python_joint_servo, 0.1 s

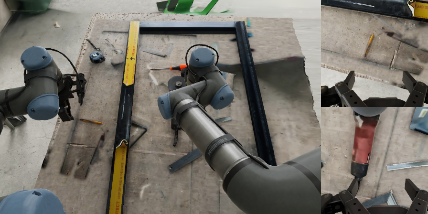R joints -63 -117 -88 -64 90 15, 639 -128 127, 0 0 -100, 19 -98 0, 87. L joints -72 -99 -103 -62 88 94, 570 334 200, 11 0 -99, -97 -21 -11, 87. Camera 75 -35 1014, 54 4 -84, 6 -100 0
right.servo_j([-1.105, -2.043, -1.537, -1.125, 1.577, 0.255])
right.gripper.move(0.087)
left.servo_j([-1.265, -1.723, -1.806, -1.079, 1.538, 1.647])
left.gripper.move(0.087)

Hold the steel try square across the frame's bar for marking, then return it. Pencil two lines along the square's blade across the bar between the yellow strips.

right.servo_j([-1.121, -1.883, -1.782, -1.023, 1.578, 0.091])
left.servo_j([-1.307, -1.914, -1.698, -1.075, 1.563, 1.893])
